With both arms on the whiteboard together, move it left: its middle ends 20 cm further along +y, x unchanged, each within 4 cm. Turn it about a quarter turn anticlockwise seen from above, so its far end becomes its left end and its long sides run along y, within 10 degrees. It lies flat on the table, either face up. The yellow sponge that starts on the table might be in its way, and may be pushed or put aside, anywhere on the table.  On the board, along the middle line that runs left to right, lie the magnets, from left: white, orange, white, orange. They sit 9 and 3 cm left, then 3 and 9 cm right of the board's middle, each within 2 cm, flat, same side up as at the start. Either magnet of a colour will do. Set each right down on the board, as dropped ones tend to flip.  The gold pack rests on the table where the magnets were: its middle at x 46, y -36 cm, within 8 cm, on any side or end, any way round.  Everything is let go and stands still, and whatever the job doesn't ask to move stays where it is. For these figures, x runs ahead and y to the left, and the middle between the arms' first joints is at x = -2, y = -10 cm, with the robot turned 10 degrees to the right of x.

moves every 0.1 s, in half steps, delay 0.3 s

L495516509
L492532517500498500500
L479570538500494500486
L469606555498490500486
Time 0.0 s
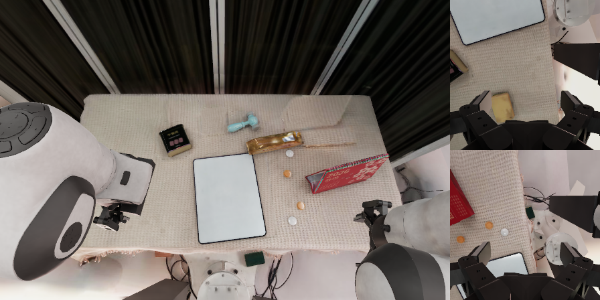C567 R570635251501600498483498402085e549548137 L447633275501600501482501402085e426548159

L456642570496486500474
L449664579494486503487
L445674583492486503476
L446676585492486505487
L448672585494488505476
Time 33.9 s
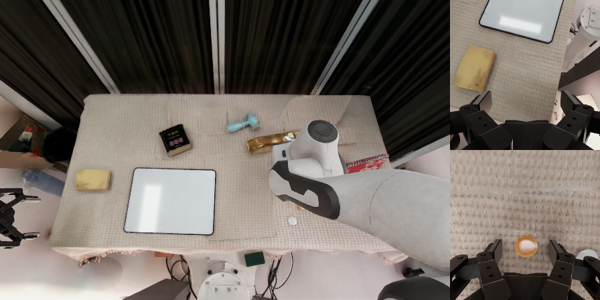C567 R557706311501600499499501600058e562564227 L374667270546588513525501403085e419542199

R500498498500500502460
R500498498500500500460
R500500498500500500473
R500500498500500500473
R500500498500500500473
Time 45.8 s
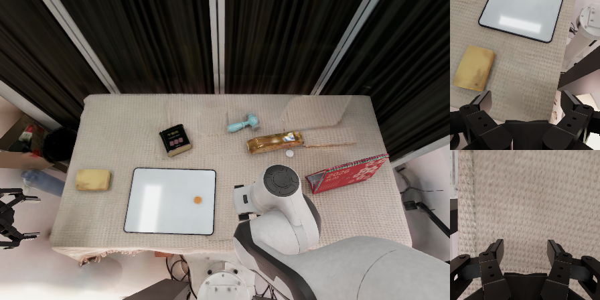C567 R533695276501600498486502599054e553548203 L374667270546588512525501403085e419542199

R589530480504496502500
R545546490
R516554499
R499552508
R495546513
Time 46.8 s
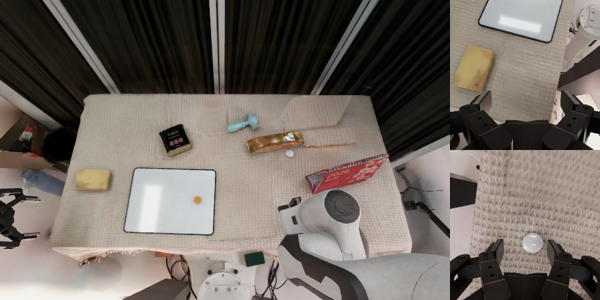C567 R557704267500600499480501598054e561548204 L374667270546588512525500403085e419542199

R496510524
R496508524
R496510524
R496510524
R496510524
R496510524
R498510524
R498510520
R497508514
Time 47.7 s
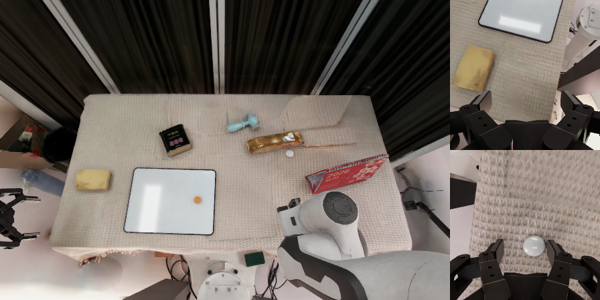C567 R557704267500600500480500598054e561549205 L374667270546588512525500403085e419542199

R499506510
R499504508
R501502506
R501502506
R501502506
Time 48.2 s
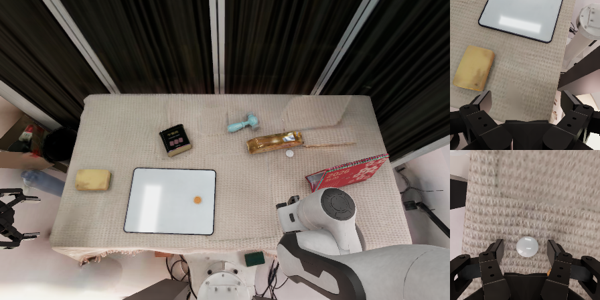C567 R556705270500600500481500598054e561550207 L374667270546588512525500403085e419542199

R501502506
R501502506
R498502504
R498502504
hold
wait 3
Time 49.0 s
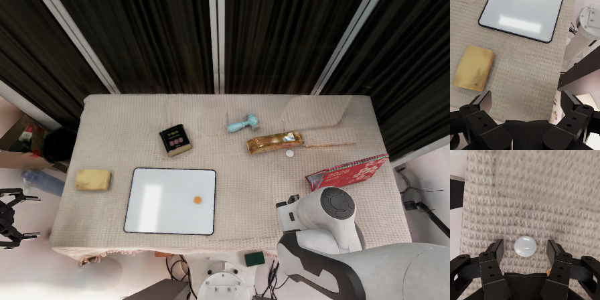C567 R556706270500600500482500598054e561550208 L374667270546588512525500403085e419542199

R500500500500500500460
R500500500500500500460
R500500500500500500460
R500500500500500500463
R500500498500500500474
R500500498498500500473
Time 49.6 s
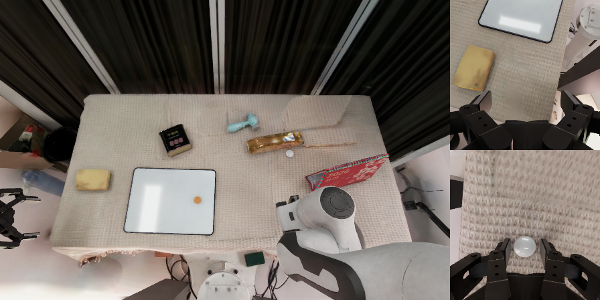C567 R556706270500600500482500598032e561550208 L374667270546588512525500403085e419542199

R500500498500500500473
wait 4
R496474498
R494446501
R447434509
R403424515
R359438519
R331456520
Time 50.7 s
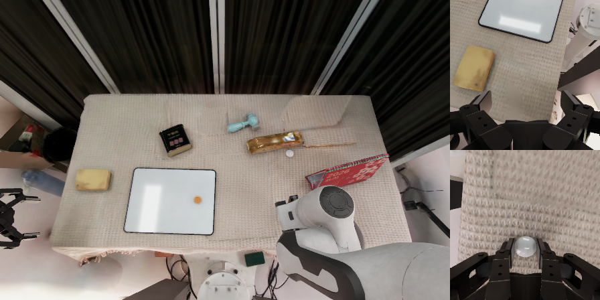C567 R554703271500600500482500598027e560550207 L374667270546588512525500403085e419542199

R317474521
R320486525
R324496530
R327504536
R327508538494502501490
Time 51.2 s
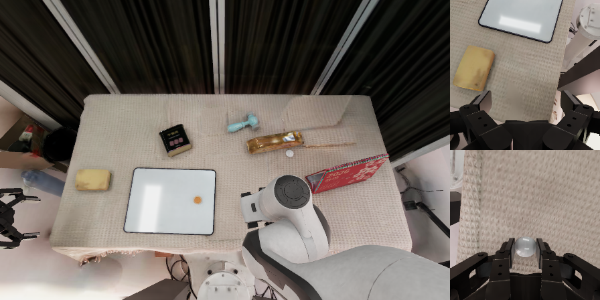C567 R527696276500600502482498598027e553548204 L374667270546588512525500403085e419542199

R325510540494500501490
R323508541494500501490
R321506543
R333506540
R345506539
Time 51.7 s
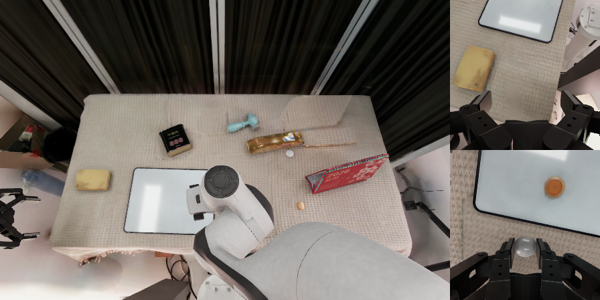C567 R490695282500600502482498598027e543555213 L374667270546588512525500403085e419542199

R386522531
R422538525
R463540517
R487536513
R497524510
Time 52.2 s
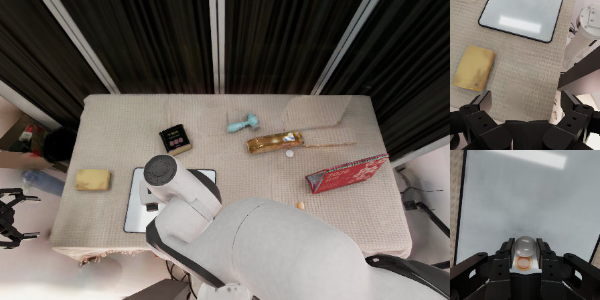C567 R464697286499600501482499598027e533563222 L374667270546588512525500403085e419542199

R497512508
R495498507
R494496505
R494496505
R494496505
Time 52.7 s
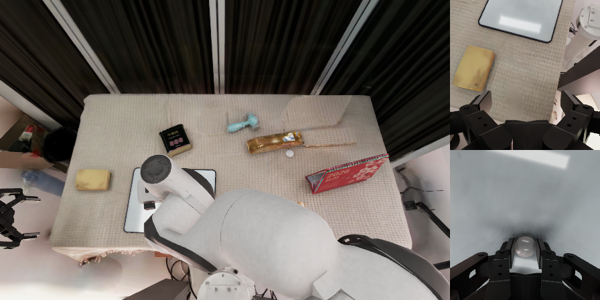C567 R461704288500600499482501598027e531569227 L374667270546588512525500403085e419542199

R494496505
R494496505
R494496503
R496496502
hold
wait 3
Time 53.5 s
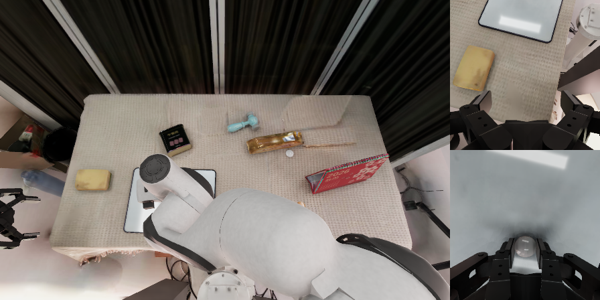C567 R461704288500600499482500598027e530570227 L374667270546588512525500403085e419542199

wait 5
R502498498500500500521
R502498498500500500521
R502498498500500500521
R502498498500500500514
hold
hold
